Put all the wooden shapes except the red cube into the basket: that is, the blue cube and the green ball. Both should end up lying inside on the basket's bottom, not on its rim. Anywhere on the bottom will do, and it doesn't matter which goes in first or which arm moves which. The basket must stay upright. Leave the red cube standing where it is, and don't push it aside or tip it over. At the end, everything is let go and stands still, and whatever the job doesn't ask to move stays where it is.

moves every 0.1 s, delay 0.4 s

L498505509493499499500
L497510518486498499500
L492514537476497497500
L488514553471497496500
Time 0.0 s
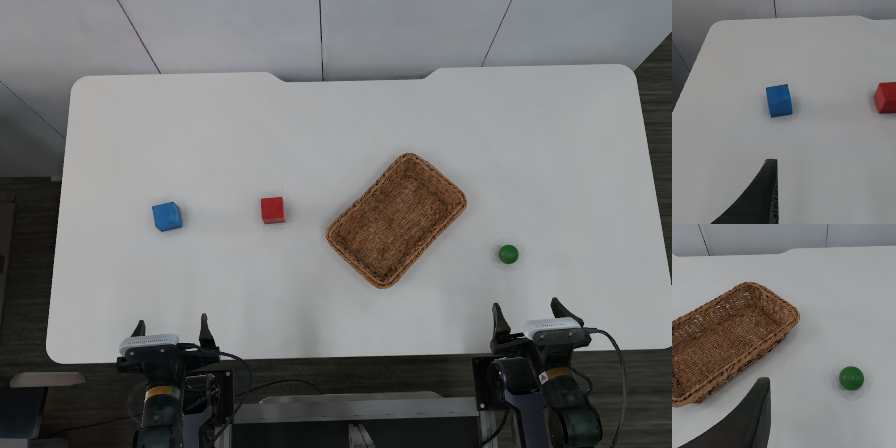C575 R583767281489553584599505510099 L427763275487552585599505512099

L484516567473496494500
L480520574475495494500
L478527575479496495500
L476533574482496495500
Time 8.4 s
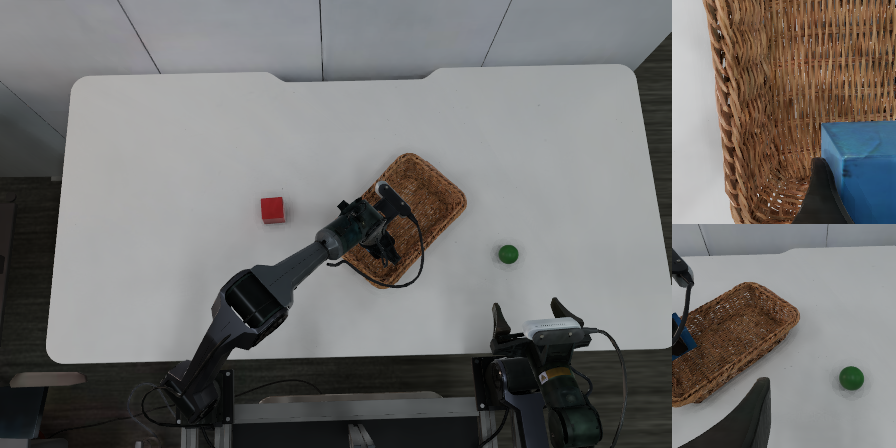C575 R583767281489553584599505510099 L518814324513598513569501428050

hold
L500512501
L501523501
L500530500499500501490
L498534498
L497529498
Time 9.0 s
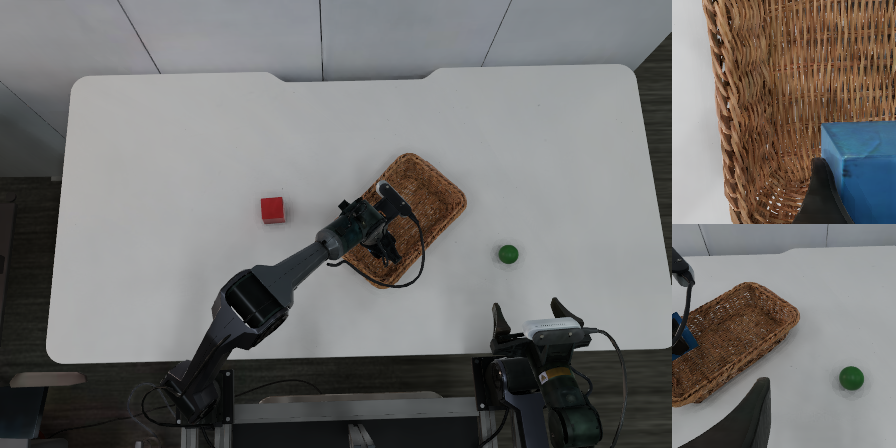C575 R583767281489553584599505510099 L519814325514598514569501428050

L497525498
L497519498
L497516498
L496510498
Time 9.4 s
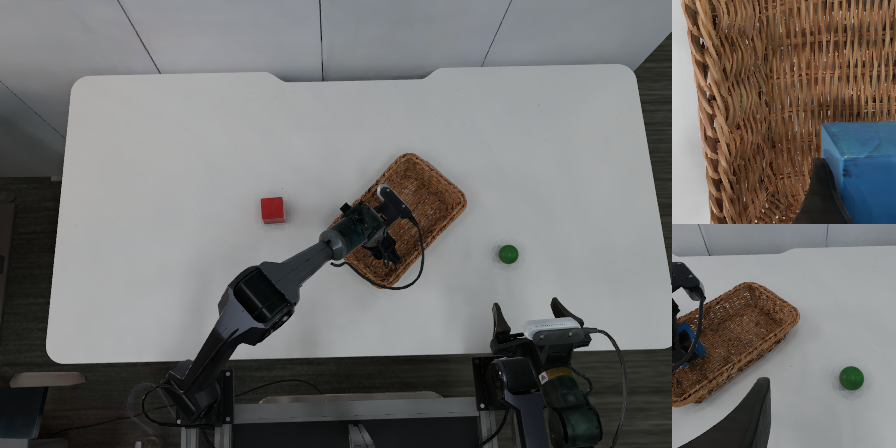C575 R583767281489553584599505510099 L520823325513598513569501428050

L496507498
L496504498499500501524
L496504498499500501524
L496504498499500501517
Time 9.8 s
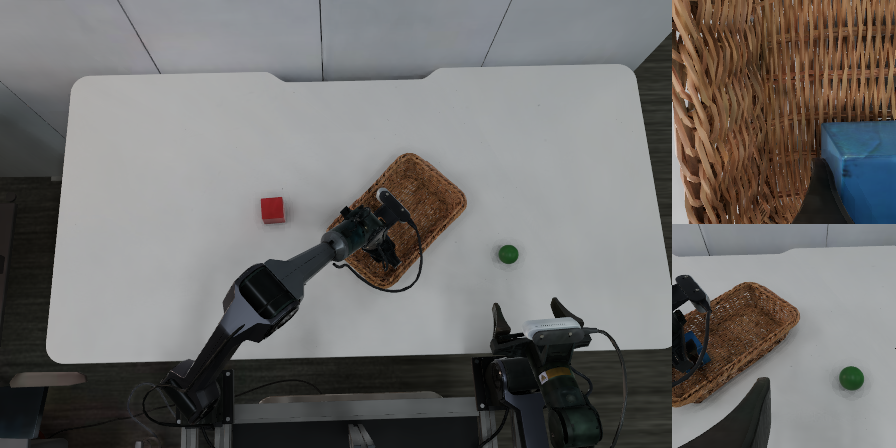C575 R583767281489553584599505510099 L520828325514598514569501428050

L496504498
L496504498
L496503498
L497502499
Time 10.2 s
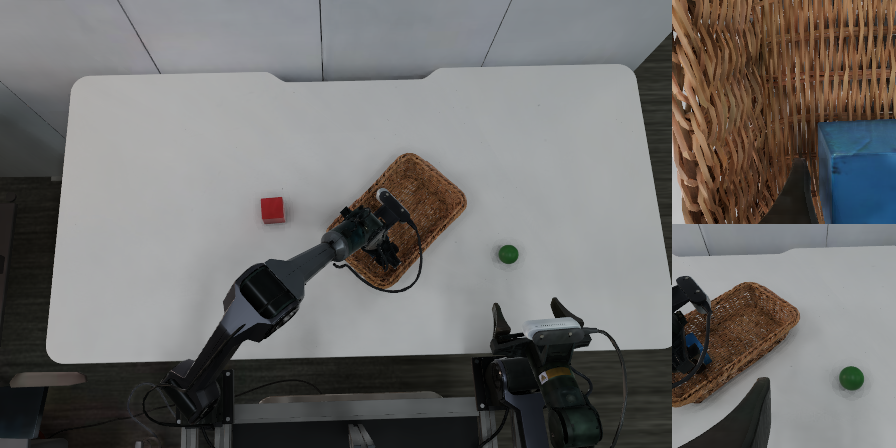C575 R583767281489553584599505510099 L520828325514598514569501428071

hold
hold
hold
hold
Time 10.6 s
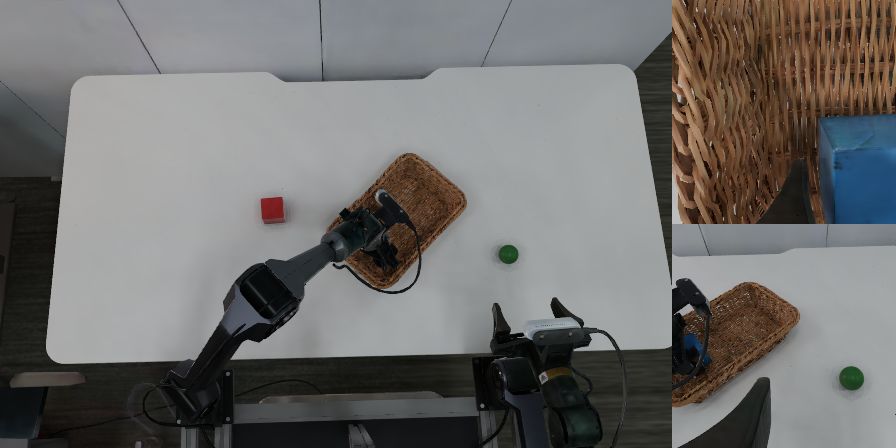C575 R583767281489553584599505510099 L519829324513598513569501428071

R501506507493501499500 L500484500
R502511514487502498500 L500469500
R504519525477504498500 L494446498500499500528
R506521533472506498500 L490427497501497500528
R511525542469508498500 L471428491503493498514
R514529547468509497500 L452437486504488498500
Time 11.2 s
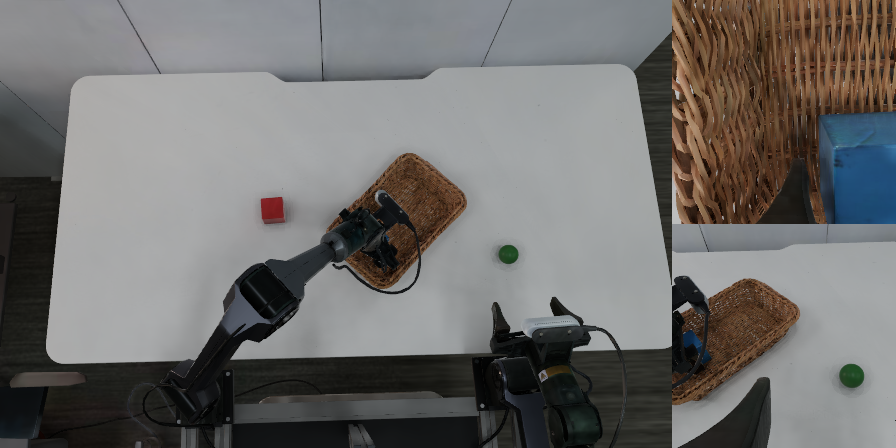C575 R583769283489559580599505510099 L519827324513598513569501428071

R517538550467508498500 L434456481504485498500
R516545552467507500500 L427470478504484498500
R520551548471507500500 L425479478505484497500
R520554543474507501500 L425482478506484496500
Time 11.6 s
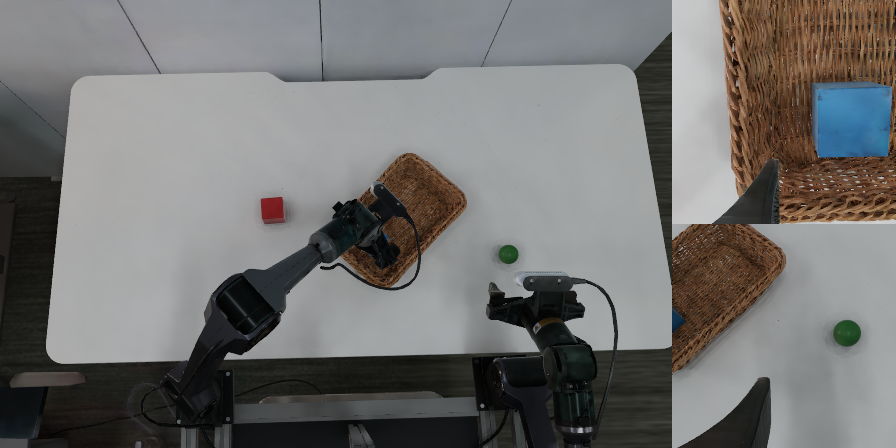C575 R586779294497585552600504499099 L511805321513598516573501431098

R519551534480506501500 L428485480506485496500
R517545527484505500500 L432487481506485496500
R514536519488503500500 L441489483506487497500
R511530514491502500500 L448491485505489497500
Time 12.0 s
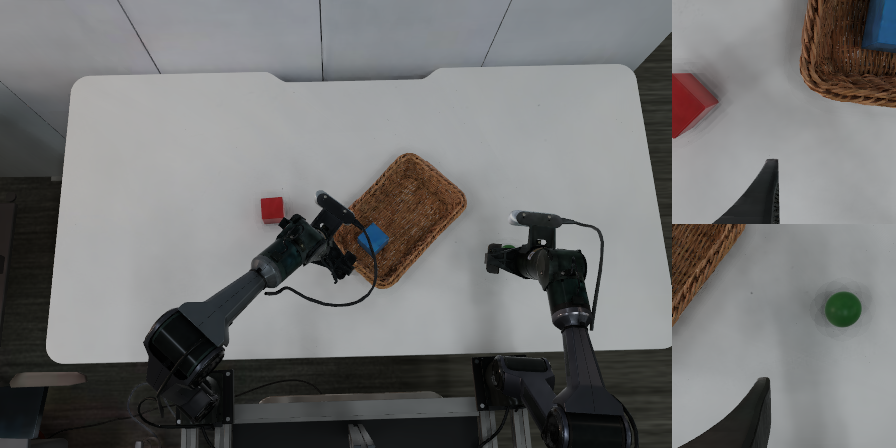C575 R590796309499599516599503490099 L485797313511597521584502446098

R508518509495502500500 L460493488504493498500
R505508506 L469494491503495498500
R504502504 L483495495502497498500
R504500503 L494496497
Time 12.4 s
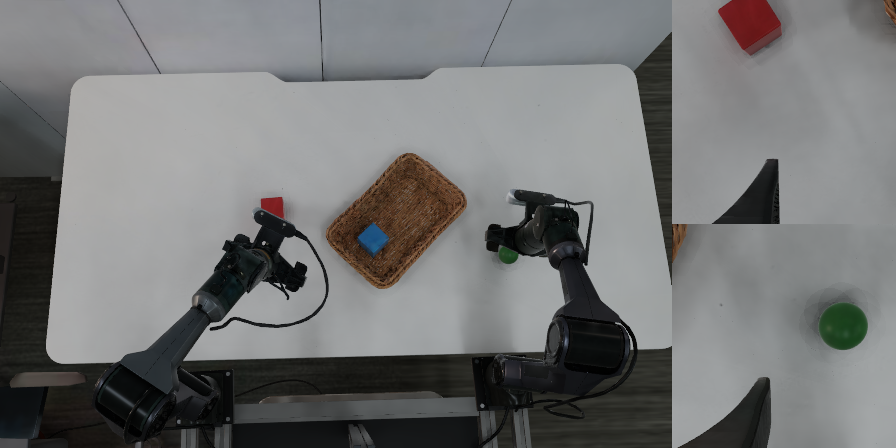C575 R594810316498600498599502485099 L463793306510595529592502460098

R504500502 L499497499
R503500502 L501498499
R502500502 L501498499
L502498499
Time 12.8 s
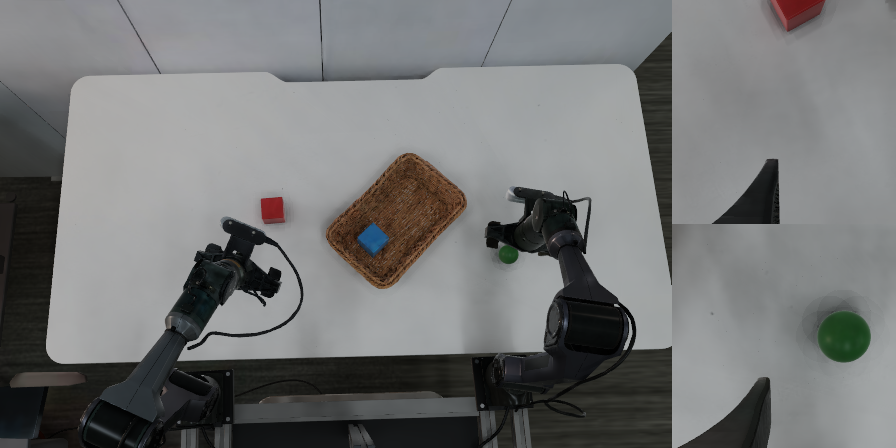C575 R595812317498600496599502485099 L455792304509595531594502465098

L501498499
hold
hold
hold
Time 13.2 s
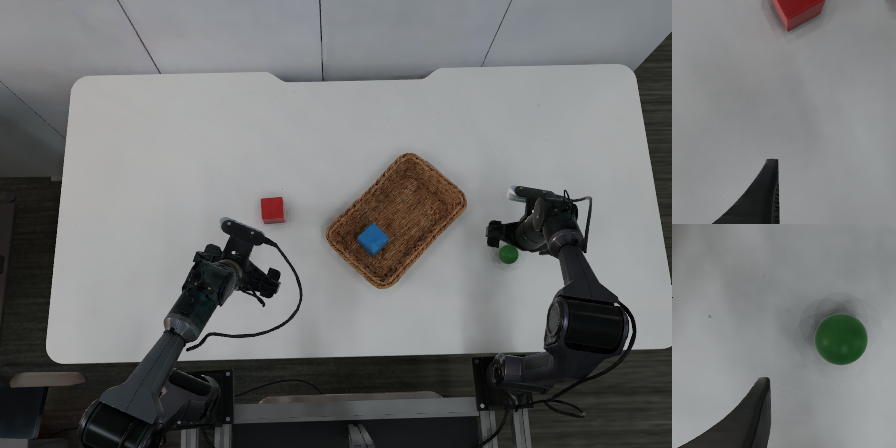C575 R595812318498600497599501485099 L455792304510594531594502465098

hold
R501513500
R502525500
R503535499
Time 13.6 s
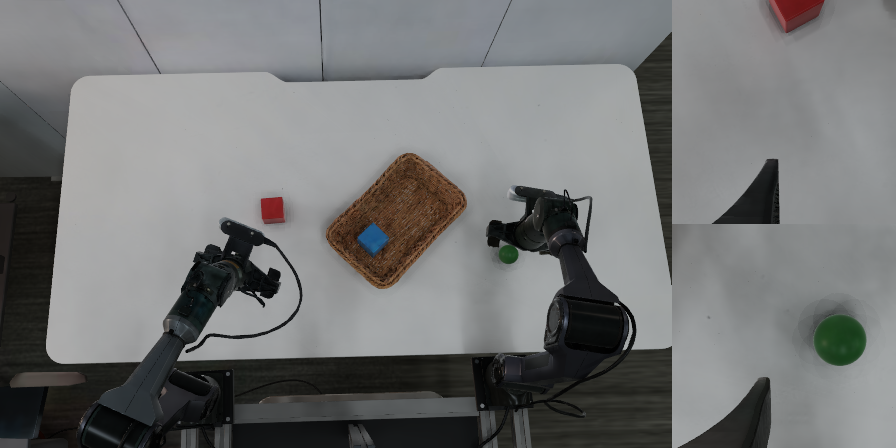C575 R595812318498600497599501484099 L455792304510594532594501465098

R502539496
R501536495
R500532495
R500526495
R499523495
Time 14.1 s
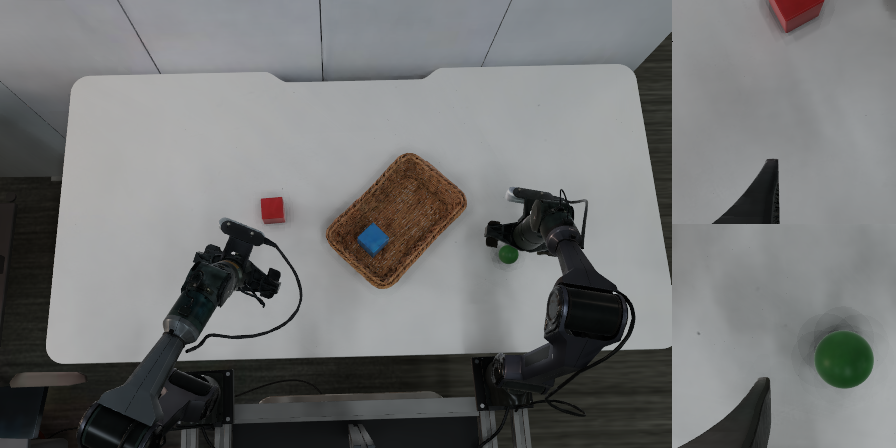C575 R596821319498600497599501484099 L455792304510594532594501465098

R499518495
R499514495
R499509494499499500460
R499505494499499500460
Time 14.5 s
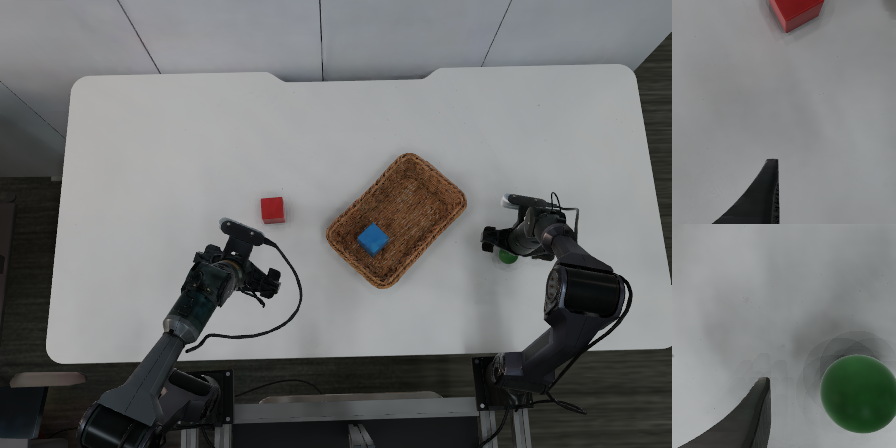C575 R597830319499600498599501484099 L455792304510594532594501465098

R499503493498500500472
R499502493498500500491
R498502493
R498502494
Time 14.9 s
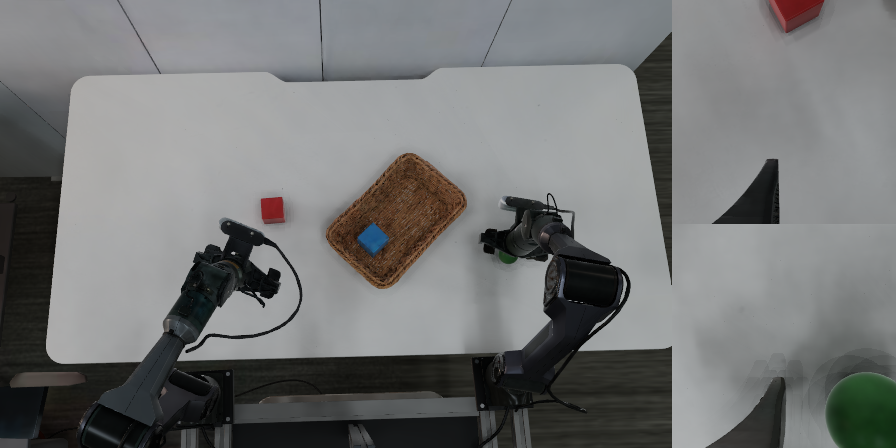C575 R597833319499600498599501485065 L455792304510594532594501465098

R498502495
R499501496
R499501497499500500463
R500500498500500500463
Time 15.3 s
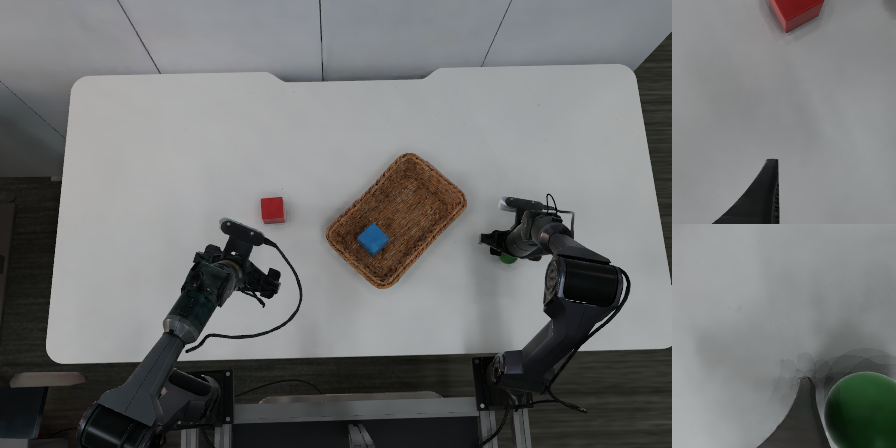C575 R597833318499600498599501484056 L455792304510594532594501465098

R500500500500500500477
R500500500500500500478
R500500500500500500478
hold
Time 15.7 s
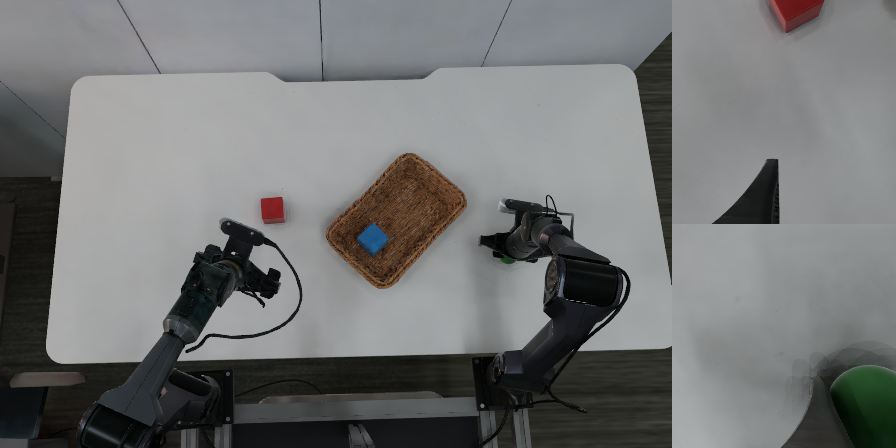C575 R597834318499600497599501484043 L455792304510594532594501465098

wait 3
R496485501
R493470503
R476454511503497500490
R461445522506495500490
R444448530509493501490
R435454533509493501490
R429464535509493501490
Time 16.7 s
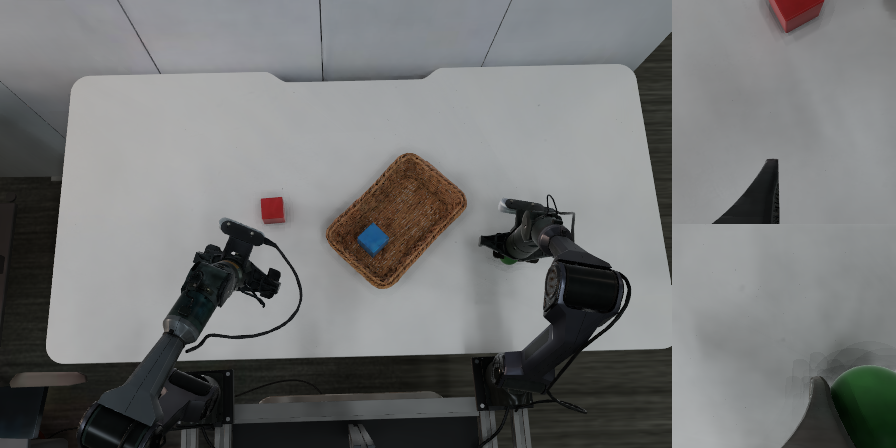C575 R594827317499600496599500485043 L455792304510594532594501465098

R425470536509493501490
R427479535509493500490
R430486532508494500490
R439494528507495500490
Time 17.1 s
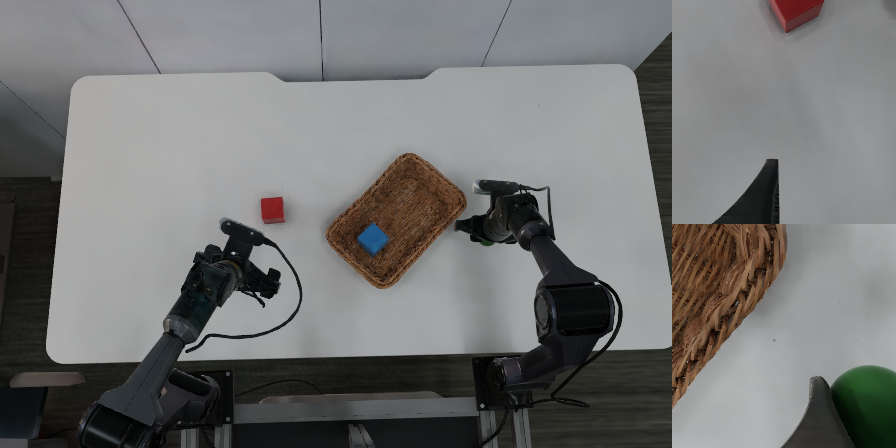C575 R575813327499600504600501495043 L455792304510594532594501465098

R446499525506495500490
R460506520504497500490
R471510515503498500490
R483507510
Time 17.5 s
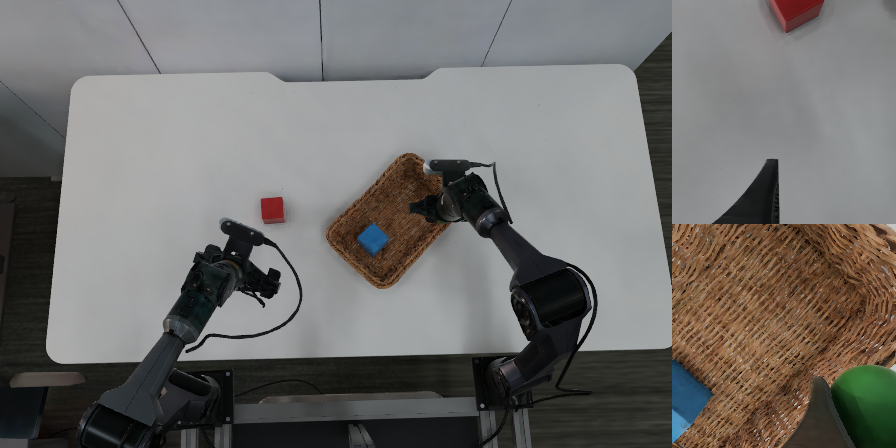C575 R551809337499599513600501503043 L455792304510594532594501465098

R490500507
R493495507503499502490
R493493507503499502490
R493493507503499502490
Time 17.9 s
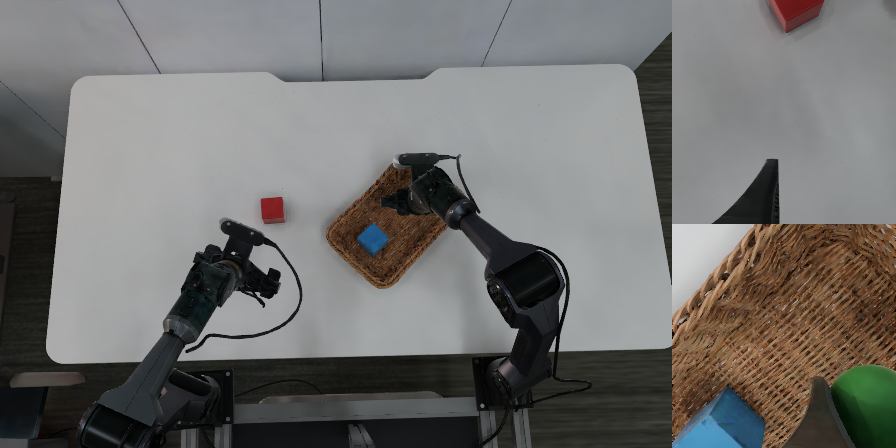C575 R542814341500599513600499506043 L455792304510594532594501465098

R494493507503500502490
R495495505
R496496503
R498497502
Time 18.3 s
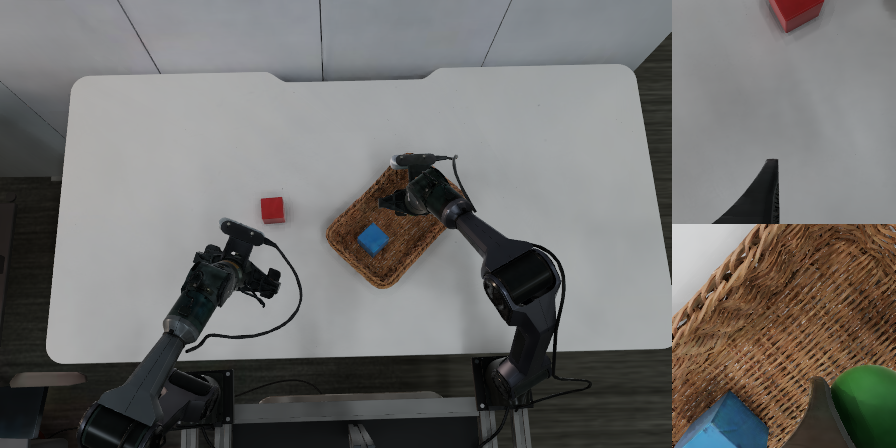C575 R542814341500599514600499506043 L455792304510594532594501465098

R499498501
hold
hold
hold
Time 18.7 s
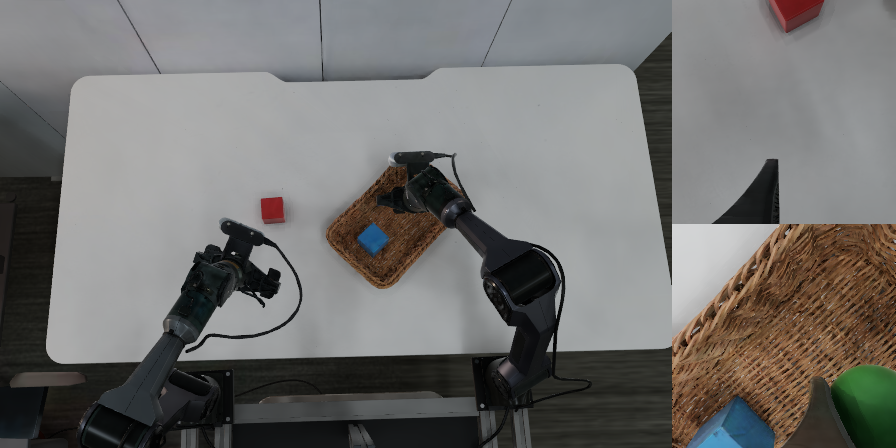C575 R540813342499599516600500506043 L455792304510594532594501465098

R499511501
R498522503
R499530502
R501535498
R504533496498500498490
R504529496498500498490
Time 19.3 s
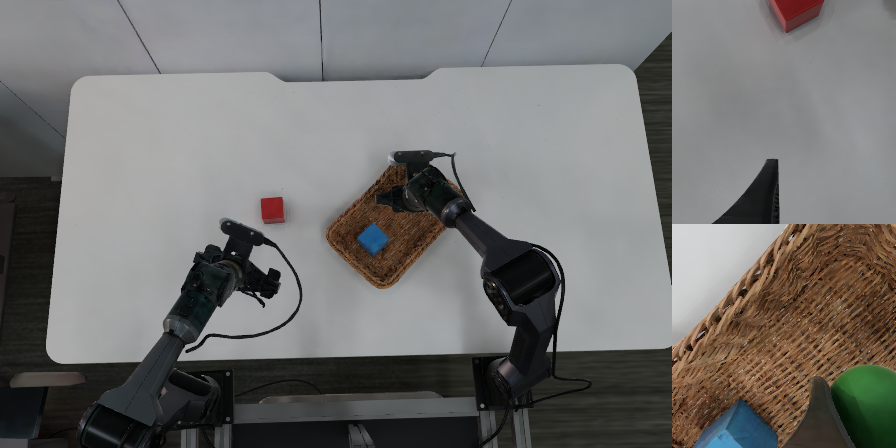C575 R539814344498598517600502506043 L455792304510594532594501465098

R504523496
R504519496
R505514495
R505510495
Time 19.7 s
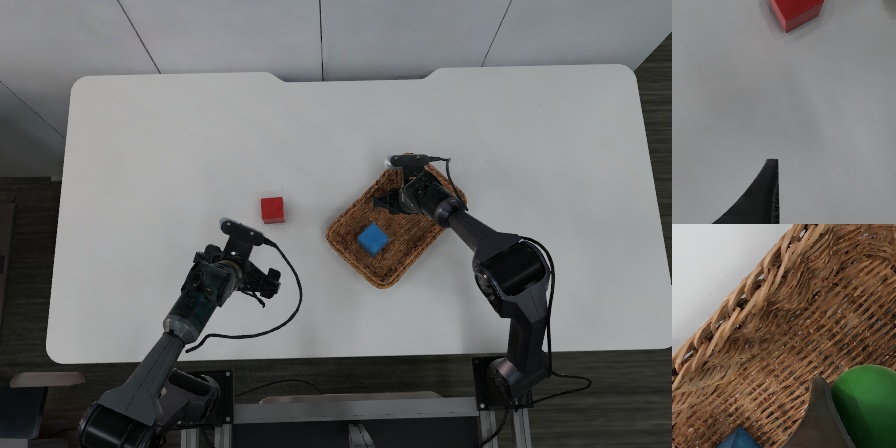C575 R539823344498598517600501506043 L455792304510594532594501465098

R505508495498500498523
R505507495498500498523
R505507495498500498516
R504508495
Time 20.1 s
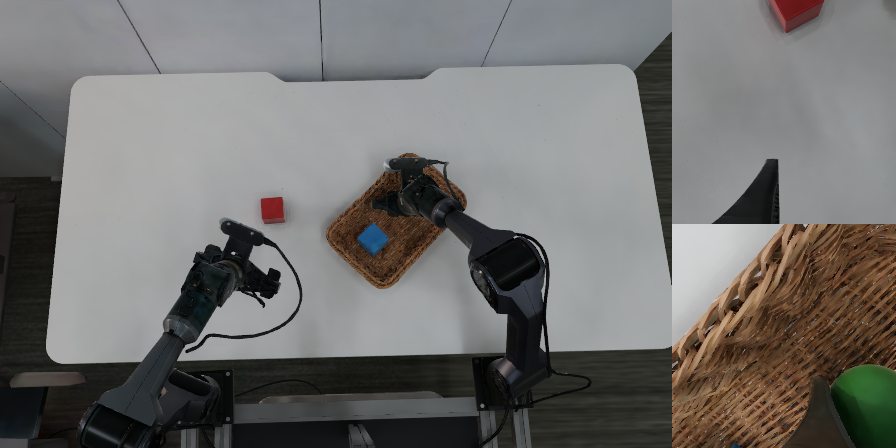C575 R539826344498598518600501506043 L455792304510594532594501465098

R504507496
R503505497
R502502498
hold
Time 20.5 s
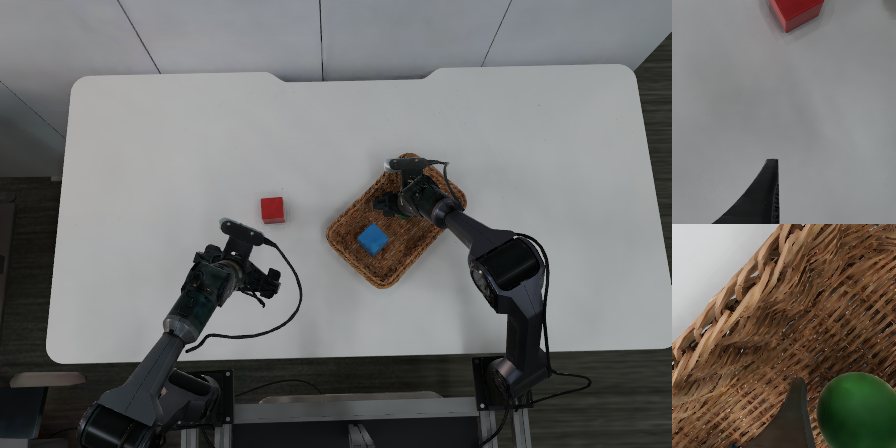C575 R539827344499598517600500506064 L455792304510594532594501465098

hold
hold
hold
R500488500
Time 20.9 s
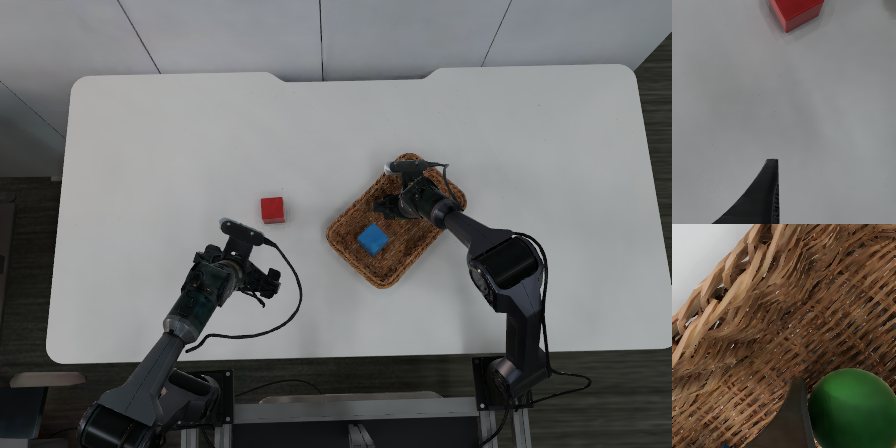C575 R540828343499599516600500506064 L455792304510594532594501465098

R500476499
R500459496500500500534
R498446495501500501534
R496443493501499502519
R496446491
R496454489
R496461489
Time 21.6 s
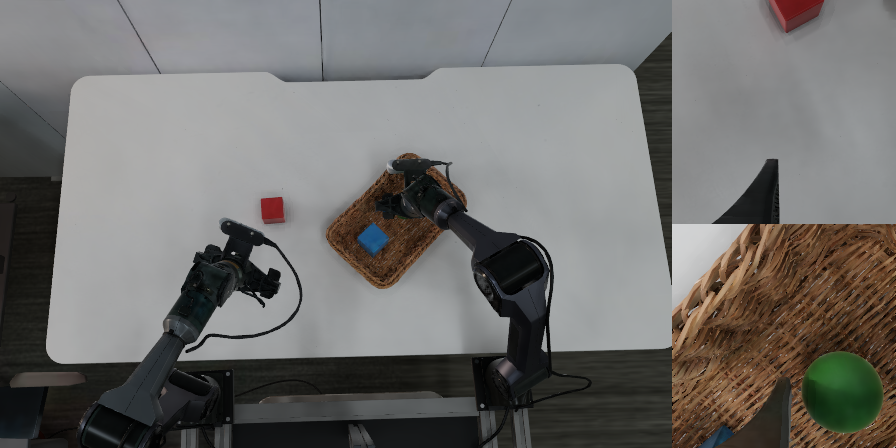C575 R541819342501599516600499505095 L455792304510594532594501465098

R496473493
R496483497
R495490499
R495492500
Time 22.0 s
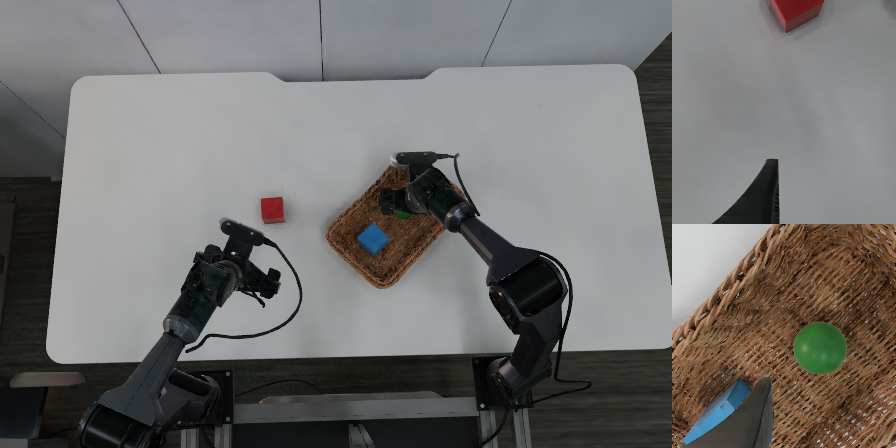C575 R541805339500599515600499505098 L455792304510594532594501465098

R495492500
R496493500
R497495500
R499498500
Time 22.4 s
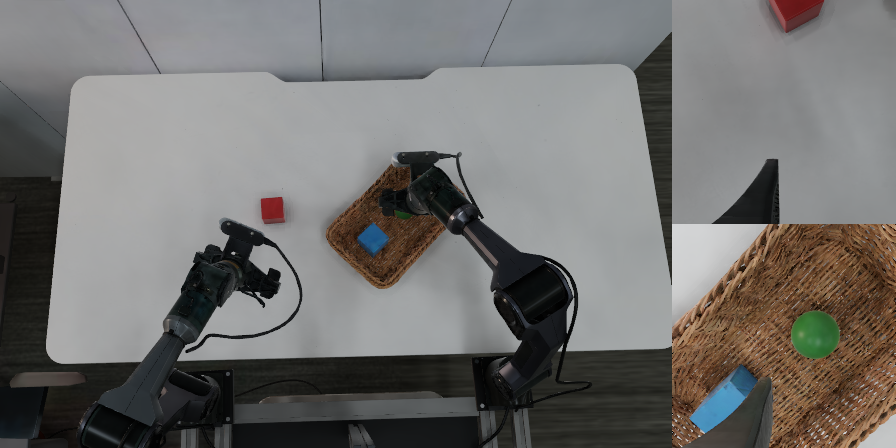C575 R541803338500599515600499505098 L455792304510594532594501465098

hold
hold
hold
hold
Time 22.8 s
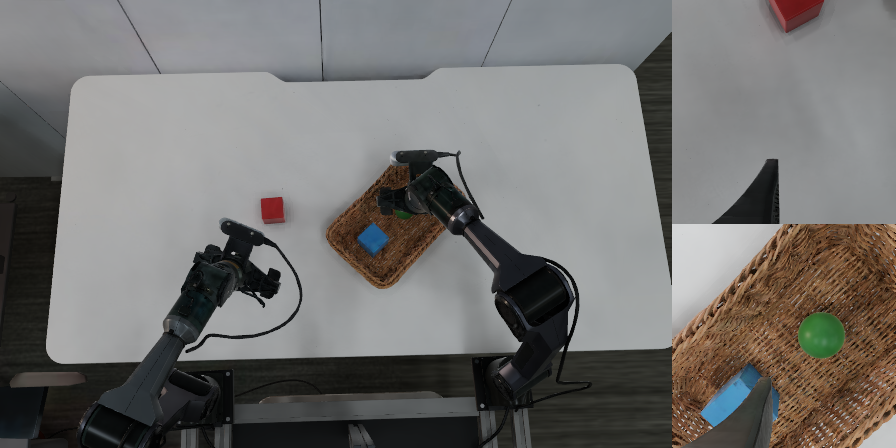C575 R540801338499599516600500506098 L455792304510594532594501465098

hold
hold
hold
hold
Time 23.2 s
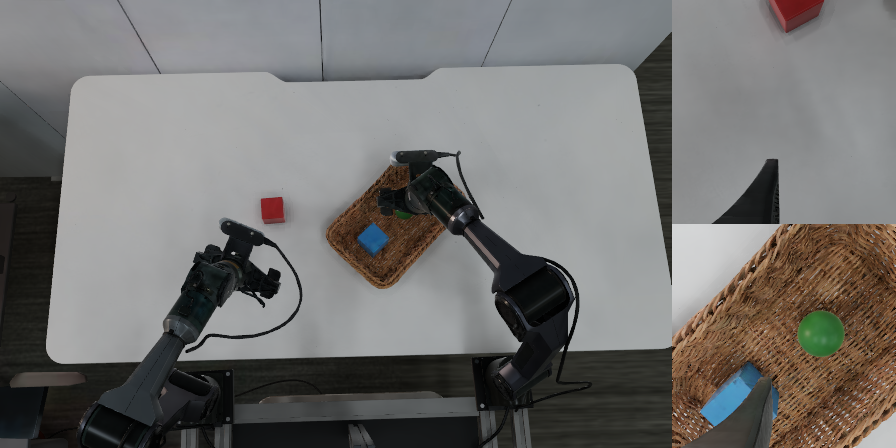C575 R540801338499599516600500506098 L455792304510594532594501465098

hold
hold
hold
hold
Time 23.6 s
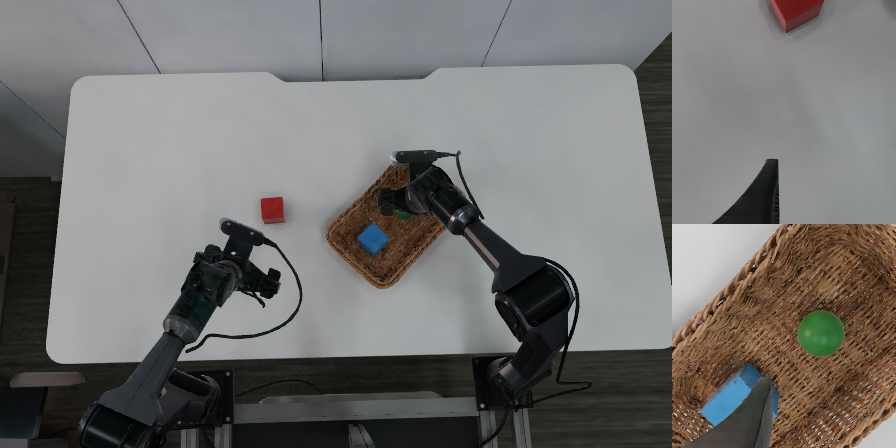C575 R540801338499599516600500506098 L455792304510594532594501465098

hold
hold
hold
hold
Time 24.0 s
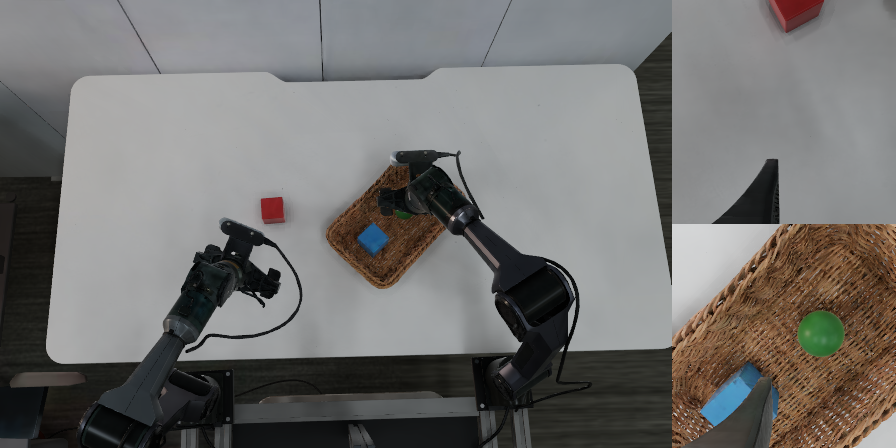C575 R540801338499599516600500506098 L455792304510594532594501465098

done
